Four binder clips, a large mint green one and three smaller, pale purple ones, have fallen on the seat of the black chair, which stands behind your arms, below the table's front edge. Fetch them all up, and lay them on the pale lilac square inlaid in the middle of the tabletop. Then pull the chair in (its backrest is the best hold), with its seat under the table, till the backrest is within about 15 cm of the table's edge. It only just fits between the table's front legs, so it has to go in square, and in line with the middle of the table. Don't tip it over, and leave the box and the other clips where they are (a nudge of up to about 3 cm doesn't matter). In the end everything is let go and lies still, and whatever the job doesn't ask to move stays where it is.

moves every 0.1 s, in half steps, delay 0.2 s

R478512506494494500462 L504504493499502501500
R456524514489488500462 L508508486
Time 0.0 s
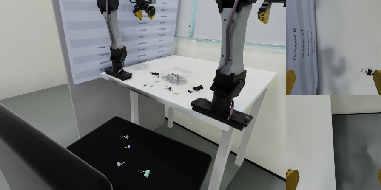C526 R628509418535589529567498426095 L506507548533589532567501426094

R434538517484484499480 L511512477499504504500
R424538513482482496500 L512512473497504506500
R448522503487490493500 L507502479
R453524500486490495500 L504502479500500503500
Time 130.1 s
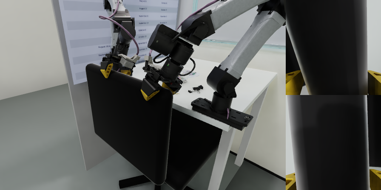C526 R509566377456590505571531564070 L470563417477587456428455447072

R525492581509552503490 L542500557505518480490
R523492580509550503490 L542500554505518480490
R519490576509550503490 L538500550505516480490
R516490573509550503490 L535500547505516480490
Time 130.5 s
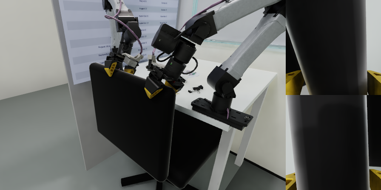C526 R512566380456590506571531563070 L474563421476587456428454448072

R500500500500500500490 L500500500500500500490
R500500500500500500490 L500500500
R493502493
R493500496
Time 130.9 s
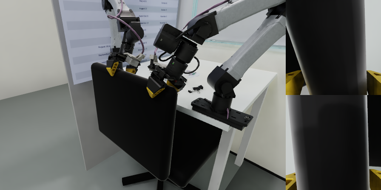C526 R513566381456590505571531563069 L475563422477587456428454448072

R491500497
R491500497
R491500497 L500500500
R491500497
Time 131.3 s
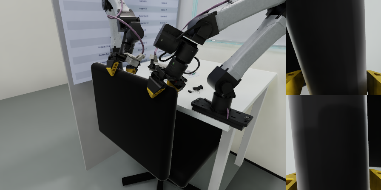C526 R513566381456590507571530563069 L475563422477586456428454448072

R491500497
R491500497
R491500497
R491498497
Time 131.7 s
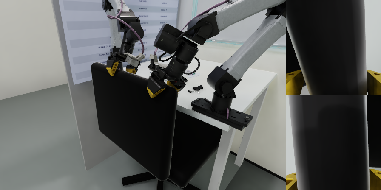C526 R513566381456590507571530563069 L475563422477586456428454448072

R491498497
R491498497
R491498497
R491498497
R491498497
R491498497
R491498497
R491498497
R491498497
R491498497
R494498497
R499500499500500500490
R500500500
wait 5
R501500501500500500527 L501500501500500500524
R503500503500500500527 L503500503500500500524
R506480506500500500524 L507480507501500499517
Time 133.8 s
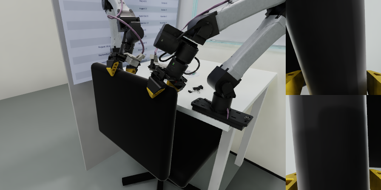C526 R513566381456590508572530563070 L475563422476586455428454449075

R514462514 L519464515503496497500
R519426521507498498500 L526430522504496496500
R523400525507498498500 L530398523503496494500
R533380529508496494500 L538368530503494494500
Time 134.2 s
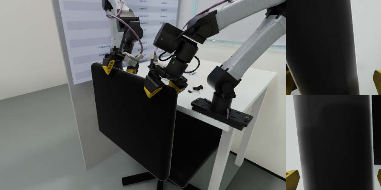C526 R513564380456590505572532562094 L473561421473585455428451451094

R546378530508494488500 L535360542507494496500
R547422523510494484500 L522406546511496497500
R546470513508492483500 L510454548514496500500
R544510506508492480500 L501496548517496502500
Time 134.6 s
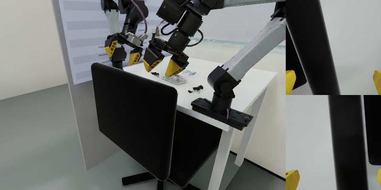C526 R512543384450587505571537560094 L478541420475583450427451453094

R536512506508492483500 L505500538514494500500
R527508509508494488500 L511496529508494497500
R521504509508494491500 L512494525507494496500
R516502510508496494500 L513494521506494494500
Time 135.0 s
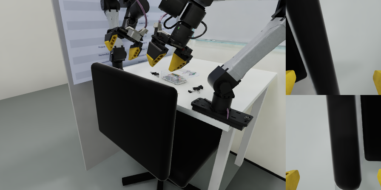C526 R515542384454589505572534561094 L477539423473585454427451452094

R512498508507498498500 L510494512503496494500
R506496508 L509494505
R502496507 L508496500
R499498504 L506496497
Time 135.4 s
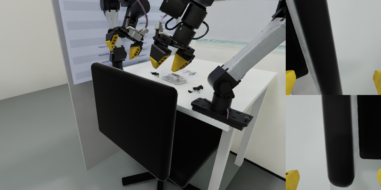C526 R517542384457590505571530564094 L478538426474586456428453449094

R497500503 L503498497
hold
hold
hold
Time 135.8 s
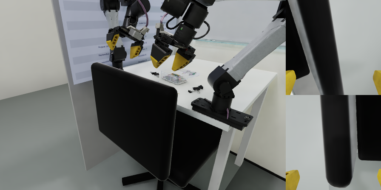C526 R518542385457590507571529564094 L479538426476587456428454449094

hold
hold
hold
hold
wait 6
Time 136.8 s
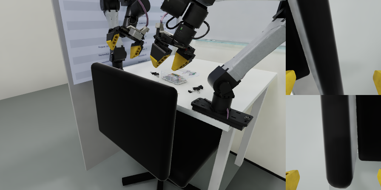C526 R517542385456590507571529564094 L479538426476586456427454449094

hold
hold
hold
hold
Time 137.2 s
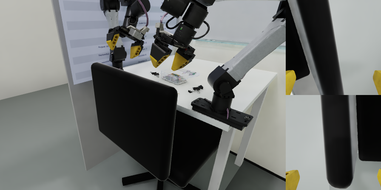C526 R517542385456590507571530564094 L479538426476586455427454449094

hold
hold
hold
hold
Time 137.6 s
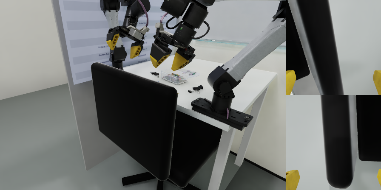C526 R517542385456590507571530564094 L479538426476586455427454449094

done
